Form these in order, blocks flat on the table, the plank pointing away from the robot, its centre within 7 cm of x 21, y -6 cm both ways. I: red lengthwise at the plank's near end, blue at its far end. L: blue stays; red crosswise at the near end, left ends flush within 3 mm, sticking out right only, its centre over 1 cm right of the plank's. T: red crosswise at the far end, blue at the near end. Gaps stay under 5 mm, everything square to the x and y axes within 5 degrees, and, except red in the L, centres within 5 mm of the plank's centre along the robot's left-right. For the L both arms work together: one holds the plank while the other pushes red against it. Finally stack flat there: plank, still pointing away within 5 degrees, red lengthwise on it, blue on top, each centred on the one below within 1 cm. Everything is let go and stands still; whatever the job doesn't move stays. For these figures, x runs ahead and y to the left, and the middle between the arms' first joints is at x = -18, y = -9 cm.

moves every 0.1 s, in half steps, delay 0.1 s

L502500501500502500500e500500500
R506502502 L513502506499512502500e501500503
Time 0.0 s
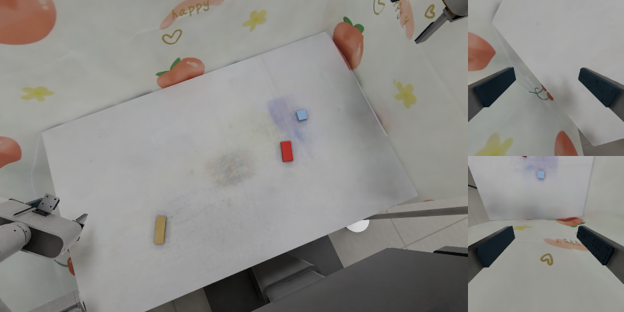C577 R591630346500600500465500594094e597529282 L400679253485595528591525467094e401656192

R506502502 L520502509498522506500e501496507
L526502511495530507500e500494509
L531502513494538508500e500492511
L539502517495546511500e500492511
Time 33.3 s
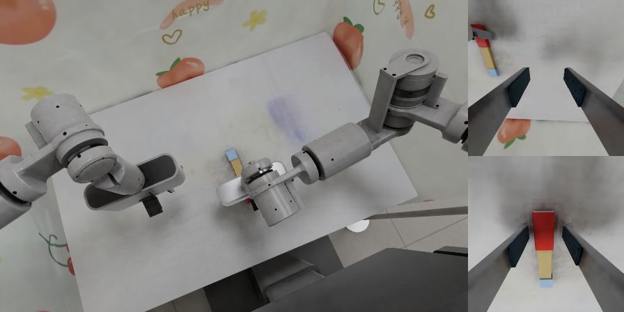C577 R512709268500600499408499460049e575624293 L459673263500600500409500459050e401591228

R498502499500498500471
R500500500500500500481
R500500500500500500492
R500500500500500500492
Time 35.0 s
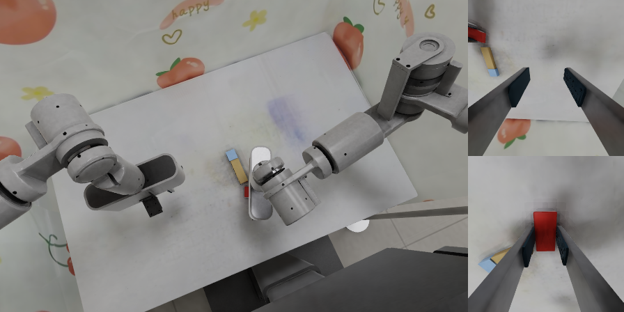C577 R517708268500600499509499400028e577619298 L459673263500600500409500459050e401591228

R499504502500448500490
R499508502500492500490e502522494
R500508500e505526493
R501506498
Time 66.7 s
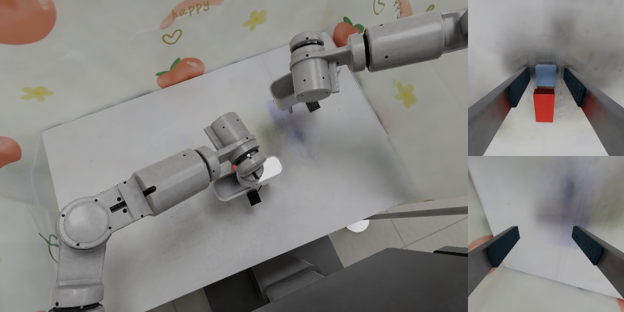C577 R552693329522597509411524460079e596588315 L511709271501600500409501459050e453603244

L500500500500500500479
L500500500500500500492
L499500502500500500492
L500500500500500500492
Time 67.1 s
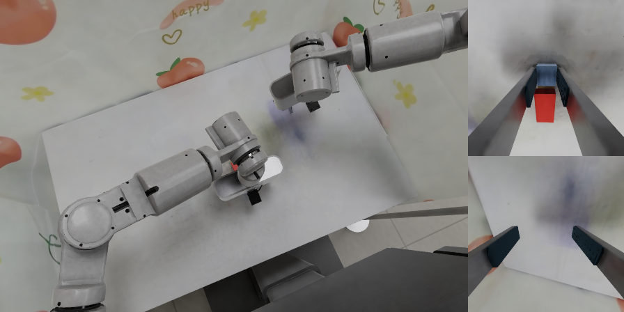C577 R552693329522597509411524460079e596588315 L511709271500600500409500459026e454603244

L502480496
L502460494
L501464498e488488502
L500474500e489496500
L490470524
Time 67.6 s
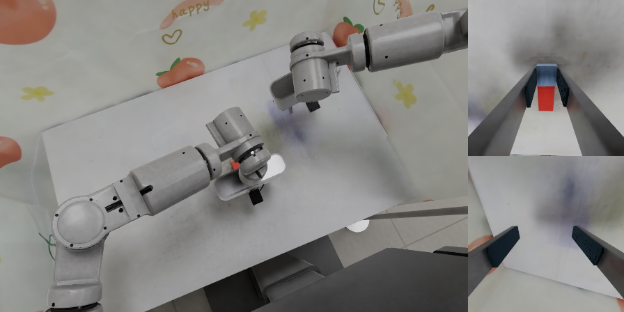C577 R552693329522597509411524460079e596588315 L512703271500600500409500459026e453600245

L479466550
L478466551
L481470544
L487480529
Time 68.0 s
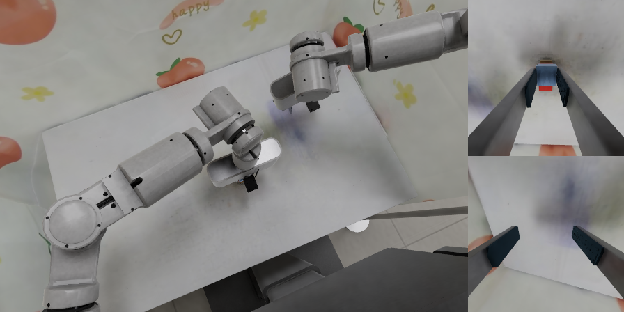C577 R552693329522597509411524460079e596588315 L508696279500600500408500460026e452598245

L495488517
L498494510
hold
hold
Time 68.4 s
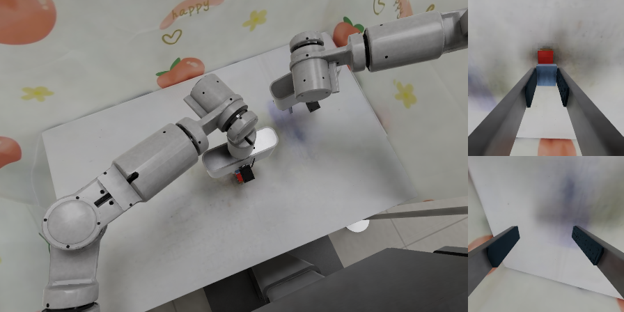C577 R552693329522597509411524460079e596588315 L506694283500600500409500459026e452598245

hold
L500512500
L501524498
L503528499
L502528501
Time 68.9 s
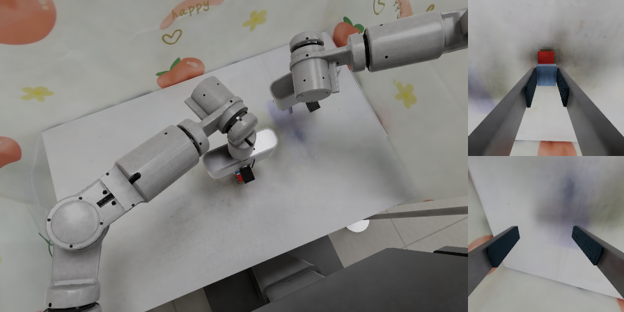C577 R552693329522597509411524460079e596588315 L506697283500600500409500459026e453599245

L502528501
L500520500
L500512500
L500510500
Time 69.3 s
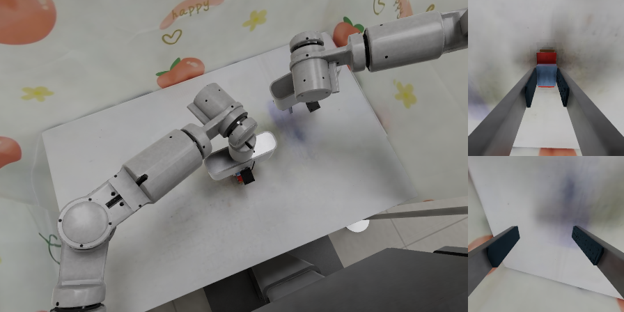C577 R552693329522597509411524460079e596588315 L506701283500600500409500459026e454602244

L500506500
L500504500
L500502500500500500514
L500500500500500500511
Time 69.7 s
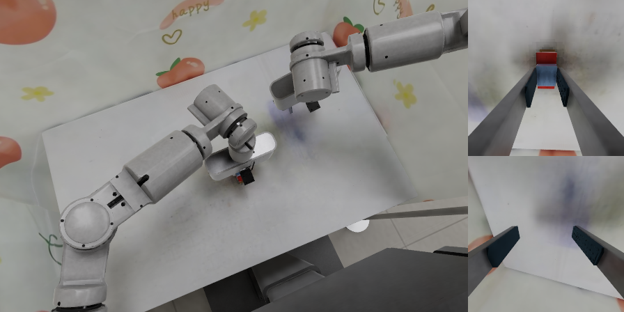C577 R552693329522597509411524460079e596588315 L506703283500600500409500459029e454603244

hold
hold
hold
hold
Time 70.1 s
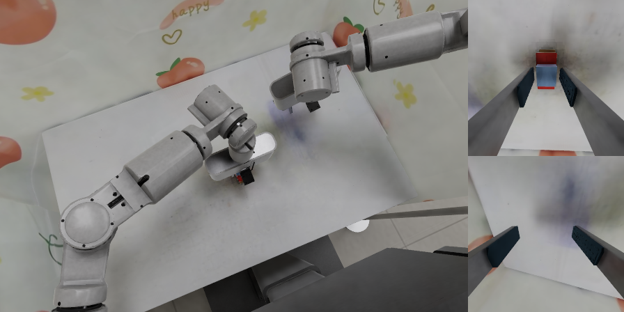C577 R552693329522597509411524460079e596588315 L506703283500600500409500459037e454603244

L499484502
L500466500
L499440502500500500533
L498420506500498500533
L498424506500498500521
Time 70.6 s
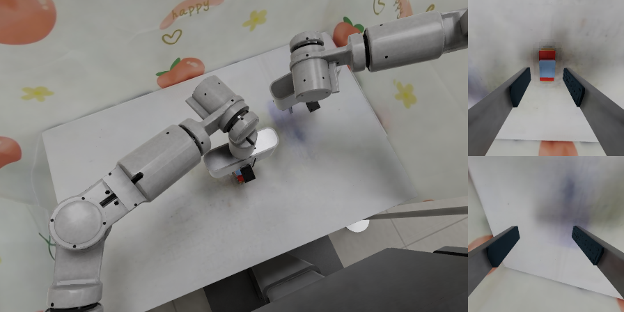C577 R552693329522597509411524460079e596588315 L506694283500600500409500459054e453598245

L498432506500500500508
L498452504
L499472502
L499488502
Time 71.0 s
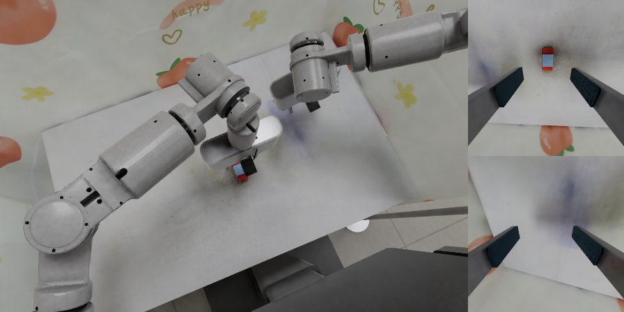C577 R552693329522597509411524460079e596588315 L506681284500600500409500459070e452590245

hold
hold
hold
hold
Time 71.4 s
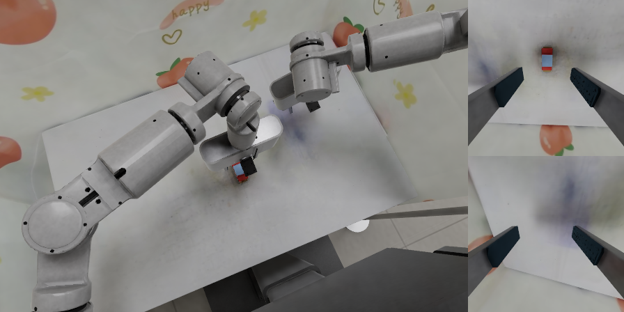C577 R552693329522597509411524460079e596588315 L506680284500600500409500459070e452590245

hold
hold
hold
hold
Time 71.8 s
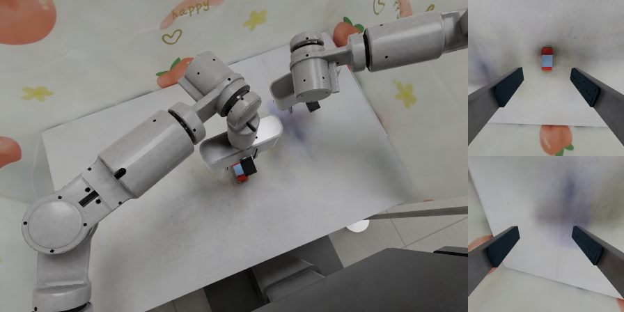C577 R552693329522597509411524460079e596588315 L506680284500600500409500459070e452590245

hold
hold
hold
hold
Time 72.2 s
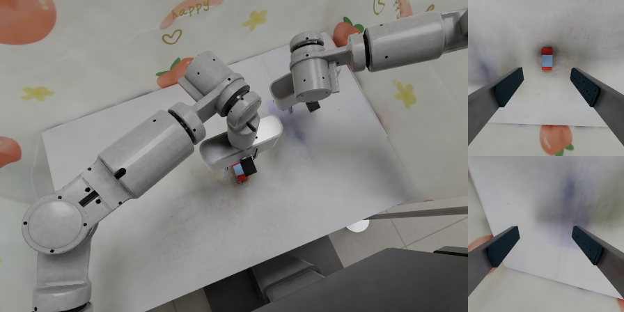C577 R552693329522597509411524460079e596588315 L506680284500600500409500459070e452590245

hold
hold
hold
hold
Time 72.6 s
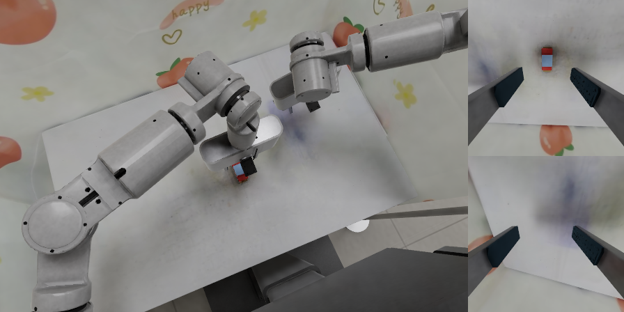C577 R552693329522597509411524460079e596588315 L506680284500600500409500459070e452590245

done
